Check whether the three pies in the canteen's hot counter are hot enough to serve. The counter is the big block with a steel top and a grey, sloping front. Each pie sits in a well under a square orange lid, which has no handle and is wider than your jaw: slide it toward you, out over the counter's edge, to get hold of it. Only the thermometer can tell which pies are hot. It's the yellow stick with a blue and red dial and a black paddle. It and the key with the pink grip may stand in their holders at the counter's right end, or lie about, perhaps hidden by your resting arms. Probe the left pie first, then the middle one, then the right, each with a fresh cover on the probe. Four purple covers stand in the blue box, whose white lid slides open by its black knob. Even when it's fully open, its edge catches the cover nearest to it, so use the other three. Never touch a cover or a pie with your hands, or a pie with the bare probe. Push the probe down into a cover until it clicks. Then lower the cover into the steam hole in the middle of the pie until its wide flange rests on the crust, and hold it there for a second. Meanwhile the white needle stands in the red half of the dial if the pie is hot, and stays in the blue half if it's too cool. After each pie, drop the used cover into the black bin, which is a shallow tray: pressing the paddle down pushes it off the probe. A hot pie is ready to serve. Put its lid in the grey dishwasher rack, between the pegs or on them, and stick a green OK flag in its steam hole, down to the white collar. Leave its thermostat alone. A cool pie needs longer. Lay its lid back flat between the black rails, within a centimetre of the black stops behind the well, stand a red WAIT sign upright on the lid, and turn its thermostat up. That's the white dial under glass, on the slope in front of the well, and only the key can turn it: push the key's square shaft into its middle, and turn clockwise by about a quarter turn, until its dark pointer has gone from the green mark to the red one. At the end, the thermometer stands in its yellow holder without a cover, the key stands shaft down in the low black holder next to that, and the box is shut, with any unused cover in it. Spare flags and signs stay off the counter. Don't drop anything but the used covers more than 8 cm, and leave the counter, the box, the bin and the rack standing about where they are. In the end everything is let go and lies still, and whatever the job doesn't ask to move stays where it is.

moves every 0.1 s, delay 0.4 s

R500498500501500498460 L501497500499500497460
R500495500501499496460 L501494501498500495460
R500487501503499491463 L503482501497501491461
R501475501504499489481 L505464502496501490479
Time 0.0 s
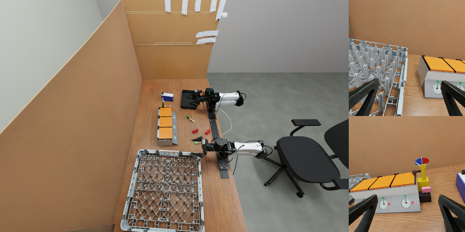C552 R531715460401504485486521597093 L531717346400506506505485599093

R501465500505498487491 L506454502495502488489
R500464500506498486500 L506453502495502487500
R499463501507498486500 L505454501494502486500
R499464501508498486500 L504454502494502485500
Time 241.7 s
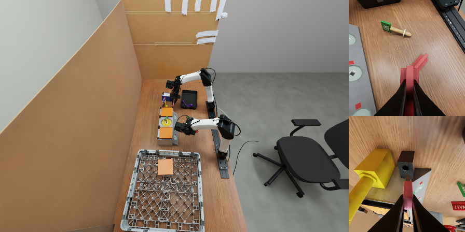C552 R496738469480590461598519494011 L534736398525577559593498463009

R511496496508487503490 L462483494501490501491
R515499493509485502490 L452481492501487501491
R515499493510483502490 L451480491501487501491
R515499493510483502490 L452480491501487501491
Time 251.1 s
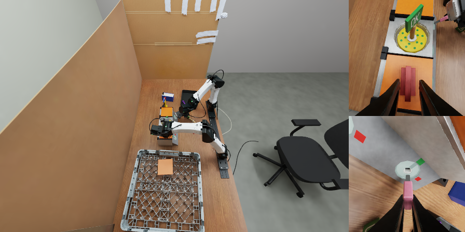C552 R512750446453585525450451571011 L482722387493577564600501510050

L536494512501494497500
L538497514501494497500
L542498515500493496500
L542501515501493496500
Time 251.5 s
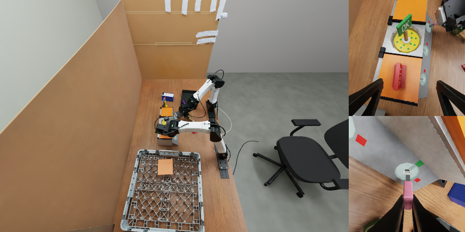C552 R511750445452584525450451571011 L492716386488576564599503514081

L542506514501492496500
L542511512501492495500
L540517512500491495500
L539521512500491495500
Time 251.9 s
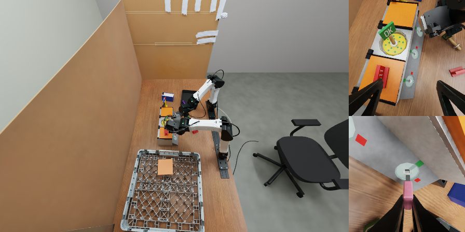C552 R511750445452584525450451571011 L504714390484575564598504520081

L538524511500490494500
L536528509499490494500
L534531509499490495500
L533533508499490495500
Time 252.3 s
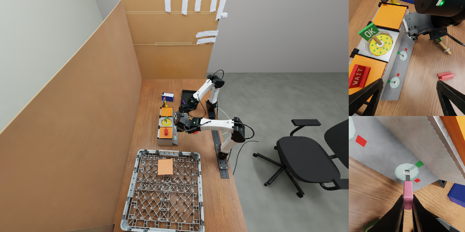C552 R511750445452584525450451571011 L518717394479573565596505526081

L532535507499490494500
L531536506499490495500
L530536506499490495500
L530537505498490495500
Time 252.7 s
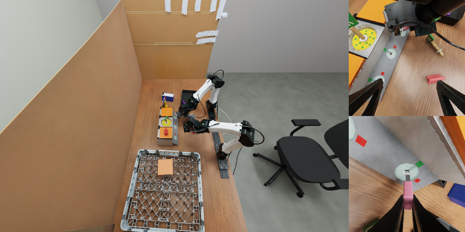C552 R511750445452584525450451571011 L530725398475572564594504533081

L526536505498489495500
L522533503498490496500
L514525500497491496500
L508522500497492497500
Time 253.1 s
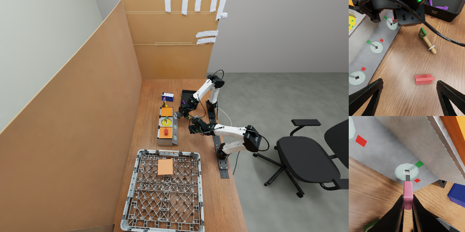C552 R511750445452584525450451571011 L541734401472571564592502538081

L504520502498494498500
L504522502497495498500
L505524501496496497500
L505523500496497497500
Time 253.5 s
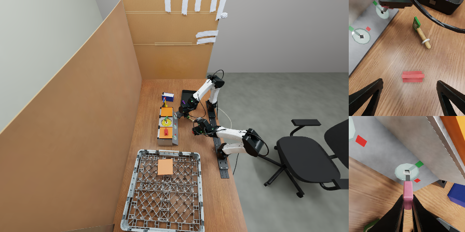C552 R511750445452584525450451571011 L547742403469572562590500544081

L503521500496498498500
L501520500496499498500
L501519500496499498500
L502519500496499498500
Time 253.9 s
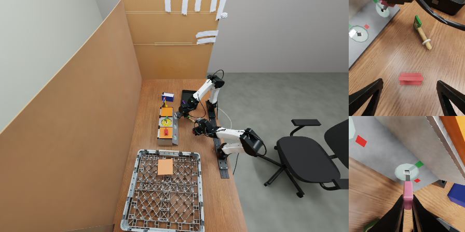C552 R511750445452584525450451571011 L548745404467571562588500547081

L502517499496499498500
L503515498496500498500
L503512498496500498500
L503511498496500498500
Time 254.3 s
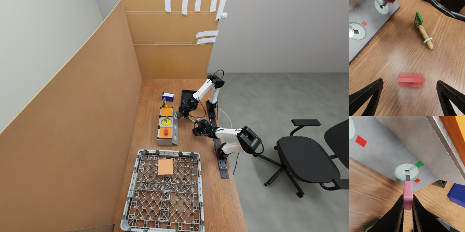C552 R511750445452584525450451571011 L548748405466571562588500548081

L502511499496500498500
L502510499496500498500
L502510499496500498500
L502509499497500499500
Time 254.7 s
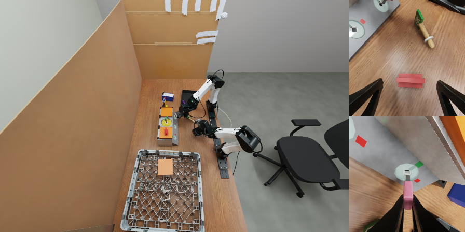C552 R511750445452584525450451571011 L548749405466571562588500548081

L502509499497500499500
L502509499497500498500
L502510499496500498500
L502509499496500498500
L502509499497500499500
L502509499497500499500
L502509499497500498500
L502509499496500498500
L502509499496500498500
L502509499497500499500
L502509499497500499500
L502509499497500499500
L502509499496500498500
L502509499496500498500
L502509499497500499500
L502509499497500499500
L502509499496500498500
L502509499496500498500
R498500499498499500490 L502509499497500499500
R496501499497499500490 L502509499497500499500
R496502498496498499490 L502509499497500498500
R497504500495497497490 L502509499496500498500
R497504501495496496490 L502509499496500498500
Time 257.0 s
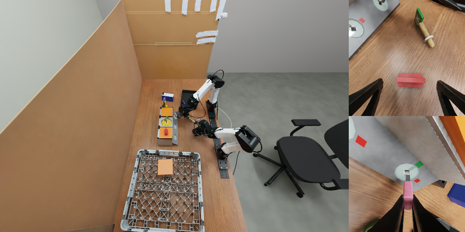C552 R510749445452584524450451571011 L548749405467571562588500548081

R497505501494496496490 L502509499497500499500
R496504500494495497490 L502509499497500499500
R496504500493495497490 L502509499497500498500
R496503501493495497490 L502509499496500498500
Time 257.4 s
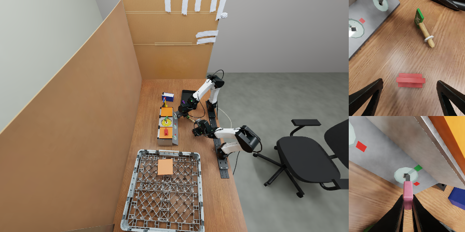C552 R509750445452585521449453572011 L548749405467571562588500548081

R496503502493495497490 L502509499496500498500
R496504502494496497490 L502509499497500499500
R496506502495496497490 L502509499497500499500
R496507502497498498490 L502509499497500498500
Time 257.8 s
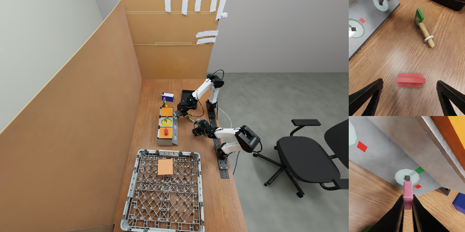C552 R508751445454588514444460573011 L548749405466571562588500548081

R496507503 L502509499496500498500
R500500500500500500490 L502509499496500498500
L502509499497500499500
R500500500 L502509499497500499500
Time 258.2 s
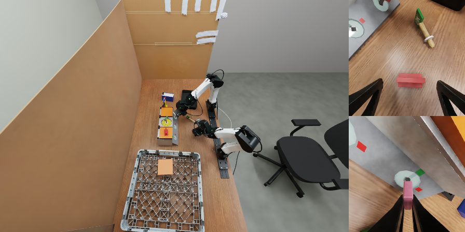C552 R507752446456589509441464572011 L548749405466571562588500548081

L502509499497500499500
R497499498499503501490 L502512499495500498500
R494499496498506503490 L503515500494500497500
R493497494497512504490 L503518500494500497500
R491495493496517506490 L502517501494500498500
R492495493494521506490 L501516502495500499500
R492496493491524507490 L500517503495500499500
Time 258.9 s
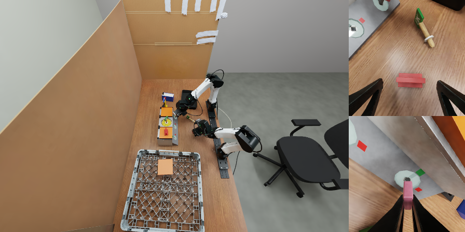C552 R507752446456589509441464573011 L548750405467572561588499548081

R491492494485524507490 L499521504495500498500
R489488495481524506490 L499524504495500498500
R494493497479523504490 L499526504495500498500
R498497497477522503490 L500526504495500498500
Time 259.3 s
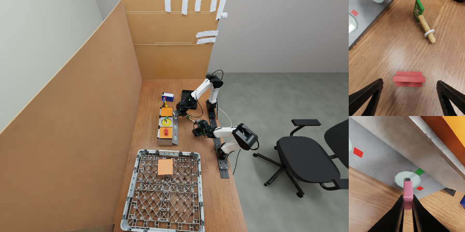C552 R507752445456588514455464582011 L548754406469574559588500547081

R498497498477522503490 L502522502495500497500
R498497498476521502490 L503515500496500498500
R498497498477521502490 L501509500497500499460
R498497498477521503490 L501508500497500499460
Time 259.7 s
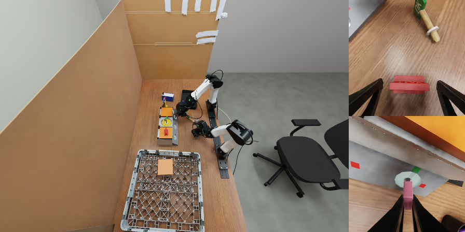C552 R508752444457590511474476594011 L547759408469575558588500547081

R498497498478521503490 L502508499497500499460
R498496498478520502490 L501508499497500499460
R498496498478520502490 L501508499497500499460
R498496498477520502490 L501508499497500499460
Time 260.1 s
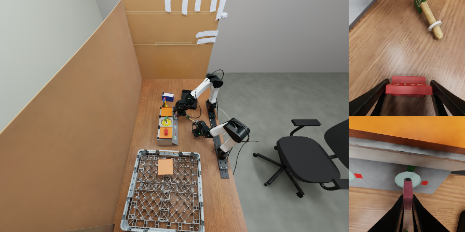C552 R508752444458591502493495600011 L547761408470576558588499547053

R498496498477520502490 L498497503498500500490
R498496498478520502490 L495485507499500502490
R498496498478520502490 L495473507
R498496498478520502490 L494463508502500503490
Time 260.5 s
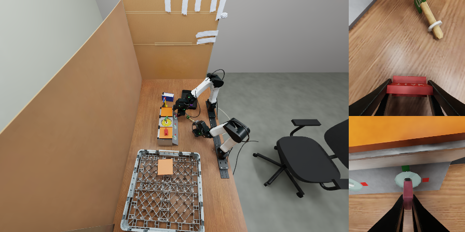C552 R507752444458590493512514598011 L547761408470576558588499547054

R498496499478520502490 L492461511504500504490
R498496499478520502490 L492466511503500504490
R498496499478520501490 L494480499501498503490
R498495499478520501490 L494489489501495502490
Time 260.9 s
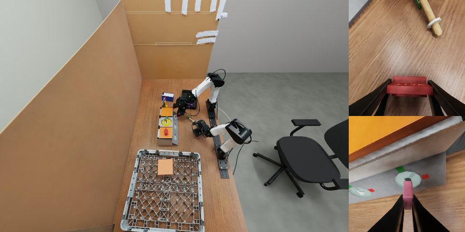C552 R507752444455588484530532590011 L548757406472579555588499547054

R498495499480518501490 L491485478501491503490
R498495499481517501490 L489483468501488502490
R498496499486512501490 L491487475500490502490
R498496499489509501490 L490484476501490502490
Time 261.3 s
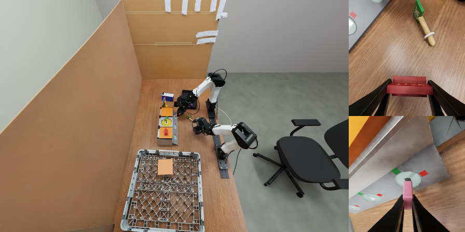C552 R507752443451584477546548575011 L547749407470577557588500548054

R499496500492507502490 L491484471501490501490
R498496500493506502490 L488478468503488502490
R498496500495504502490 L488475469503489503490
R498496501496503502490 L489475470503489503490
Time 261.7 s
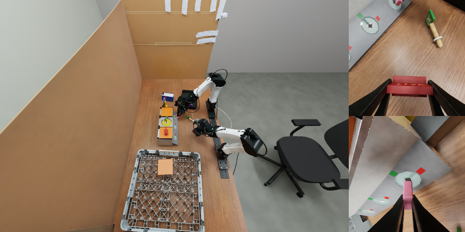C552 R507752443448581473556556561011 L545744398462576554583501557054

R498496501497502503490 L487471471503490504490
R498496501497501503490 L484466472504490505490
R499496501497501503490 L483463473504490506490
R499496501498501503490 L484462473504491506490
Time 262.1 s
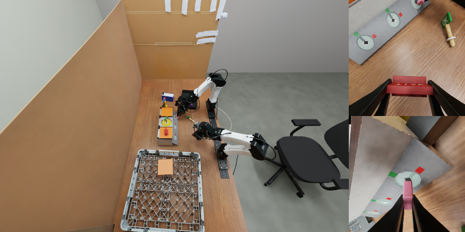C552 R507752443447580472559558556011 L542739386454575548572500569054

R496495499500499503490 L485463472504491506490
R494493497501497503490 L485463472503492506490
R492491495502496504490 L485463472503492506490
R491491496504494504490 L486461473503493507490
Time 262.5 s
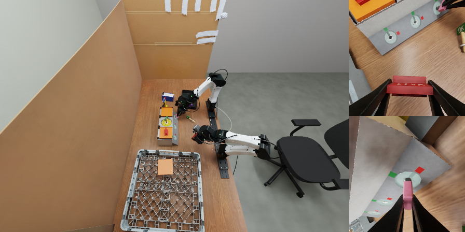C552 R507752443447580472559559555011 L538731374445572542560500580054

R491491497505494504490 L487460473503493508490
R492491497506493504490 L488460474503493509490
R492491497504495504490 L491468483502496507490
R498490498503496504490 L493472485501497506490
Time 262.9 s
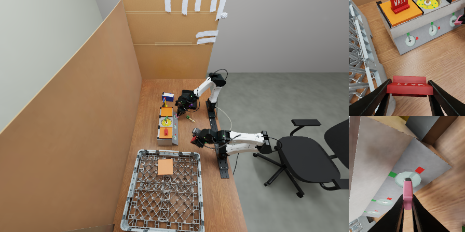C552 R507752443447580472558558557011 L534722362436569534547499588054

R504489499503496503490 L493475485501497504490
R508489499503497503490 L491475484501496504490
R509488499502497502490 L492479488501498504490
R511488500501498502490 L494483492501499503490
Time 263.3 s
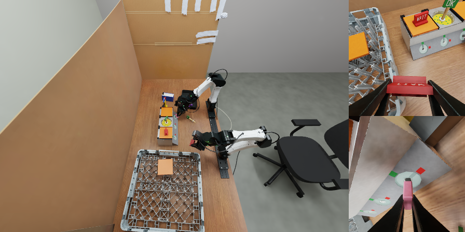C552 R507752443448581473556556561011 L532714354429565529537499593054

R512487500 L495486494
R513488500 L495485495500500502490
R514491499500499501490 L495486496
R515497499 L495487497
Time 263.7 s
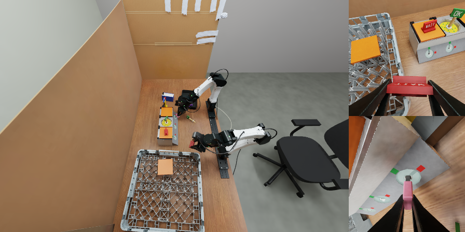C552 R509750443448582474555555563011 L530710349426563525531499595054

R517500499 L496489498
R518501500501499497490 L497490500
R519502500501499496490 L497491500
R515502500500499497490 L497490500
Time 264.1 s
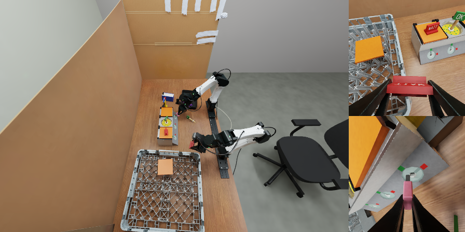C552 R509745443445579473553557563011 L529708347425562524529499596054

R512502500 L497490500
R510503500 L497490501
R510503500 L497491501
R511504500 L497491500
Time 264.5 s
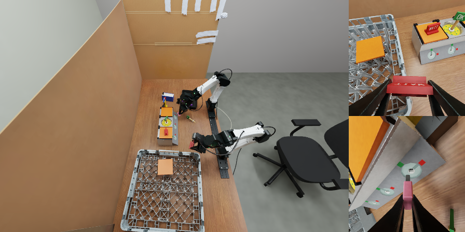C552 R512744443447581474553556563011 L529708347426562524530499596054

R511503500 L497491500
R510503500 L497491501
R510504500 L497491501
R510504500 L497491501
R510504500 L497491501
R510504500 L497491501
R510504500 L497492501
R509503499 L498496501
R507503499
R504501499
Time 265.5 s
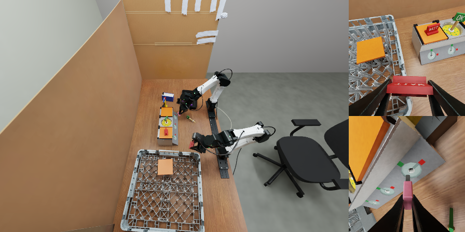C552 R512744444447581474553556563011 L529707347425562524530499595054

R503501499
R503501499
R503501499
R503501499
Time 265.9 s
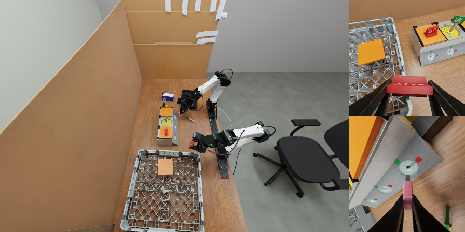C552 R513744444448581474554555564011 L529706347425561525531499595054

R502501499
R502501499
R502501499
R502501499
R502501499
R502501499
R502501499 L496498504499499501490
R502501499 L492497508
L486497519499499500490
L482499527499498498490
L486500519500496498490
L485501517500493498490
L483499521499494498490
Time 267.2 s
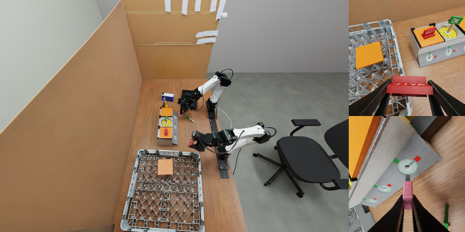C552 R514745444448581474554555564011 L526705351425561527535501594054

L480499529499495498490
L478500530499494498490
L478500529499494498490
L478500529500494498490
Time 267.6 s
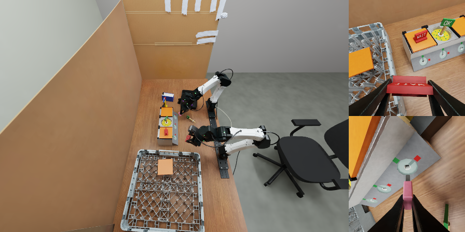C552 R514745444448581474554555564011 L522705362428563530539501592054

L478499530500494499490
L478499532499495499490
L478499532499495499490
L478500532499496499490
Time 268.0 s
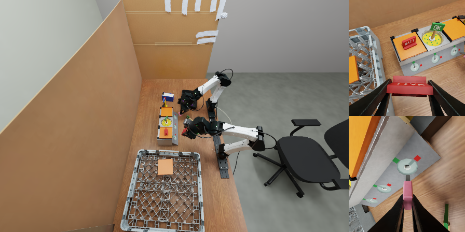C552 R514745444448581474554555564011 L515706375431566531541500591054

L478500533499496499490
L480501533499496499490
L480501533499497499490
L480501533498497499490
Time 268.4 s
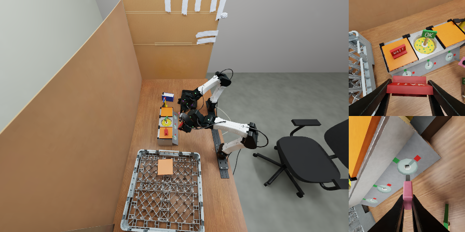C552 R514745444448581474554555564011 L509706387434568531542500591054

L479501534498497499490
L480502535498497498490
L480504535498498498490
L480504534498498499490
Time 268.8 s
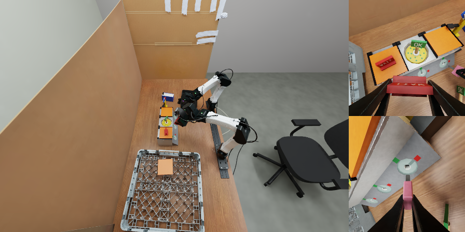C552 R514745444448581474554555564011 L502706400436570532544500590054

L481506535498498499490
L481507535498498498490
L481508535498498498490
L481512535498498499490
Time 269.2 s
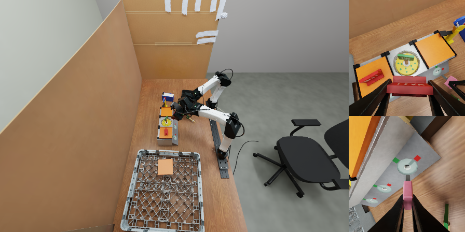C552 R514745444448581474554555564011 L495706413438572532546500589054

L482514536498499499490
L483517535498499498490
L485522532498499498490
L488524528499499498490
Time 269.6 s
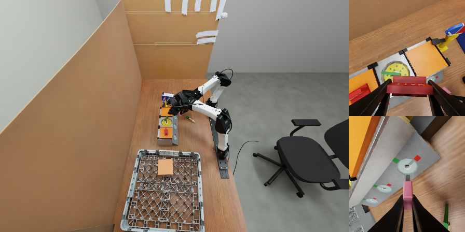C552 R514745444448581474554555564011 L488708426441574533548500588054

L492524523
L494521519499499498490
L497515512
L498515508
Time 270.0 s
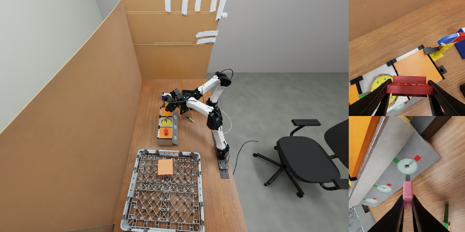C552 R514745444448581474554555564011 L483713437443575533550499587054

L499516506
L499517507
L500519507499499499490
L501520506
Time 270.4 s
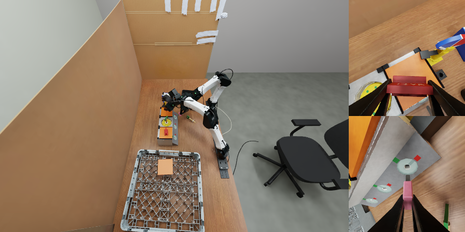C552 R514745444448581474554555564011 L481718441444576533550499586054

L501520506
L502521505498499498490
L502522504497499497490
L503520503498499499490
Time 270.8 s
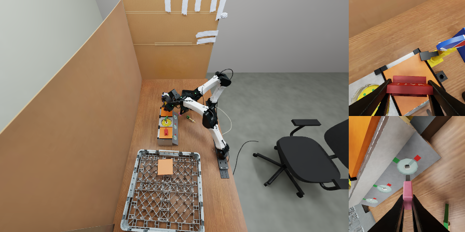C552 R514745444448581474554555564011 L480719442444575534550499586054

L503515503500499500490
L504512502
L507513499
L506509500
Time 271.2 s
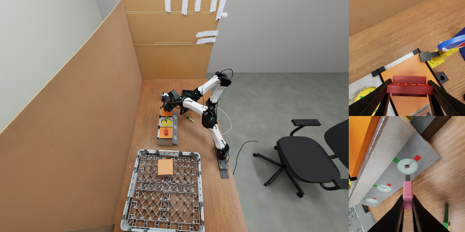C552 R514745444448581474554555564011 L479722443444576533550499586054

L506508500
L506508500
L506508500
L506508500
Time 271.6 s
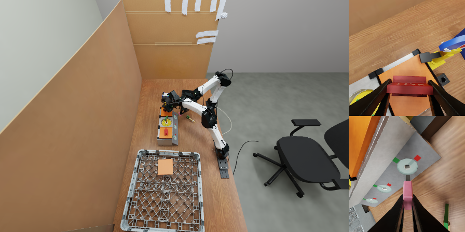C552 R514745444448581474554555564011 L479723444443575534550499586054

L506508500
L506508499
L505505499
L502500499
L501497499
L501497499
L501497499
